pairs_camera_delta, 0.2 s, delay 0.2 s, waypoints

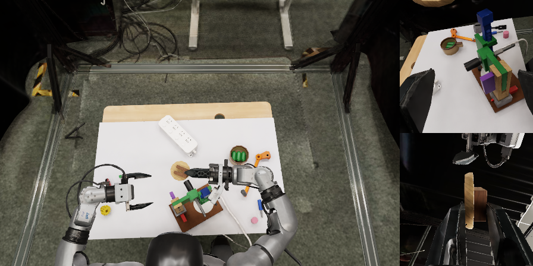R -35 121 865, -100 -4 8, -8 -12 -99, 19. L -162 179 892, 90 -3 43, 11 98 -16, 78. Camera 1196, -1 -38 -92

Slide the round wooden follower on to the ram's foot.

R: position x=-1 y=+0 z=+0 rotation rx=-0.5 ry=+0.2 rz=+0.3 grip=-19 | L: position x=+24 y=-38 z=-17 rotation rx=+0.9 ry=-3.4 rz=+13.4 grip=+1
